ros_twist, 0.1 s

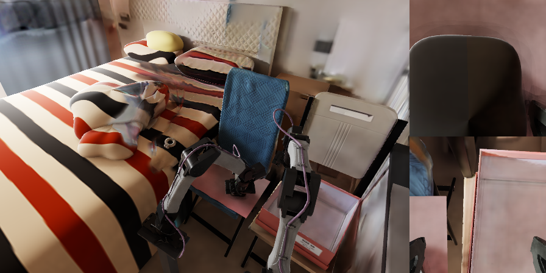R 472 -140 190, 38 -3 -92, -9 -100 0, 89. L 363 49 27, 31 20 -93, 54 -84 0, 90. Camera -329 -175 911, 68 42 -60, 52 -85 0

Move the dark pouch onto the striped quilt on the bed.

right_twist: {linear: {x: 0.000, y: 0.000, z: 0.000}, angular: {x: 0.00, y: 0.00, z: 0.00}}
right_gripper: {position: 0.090}
left_twist: {linear: {x: 0.000, y: 0.000, z: 0.000}, angular: {x: 0.00, y: 0.00, z: 0.00}}
left_gripper: {position: 0.090}
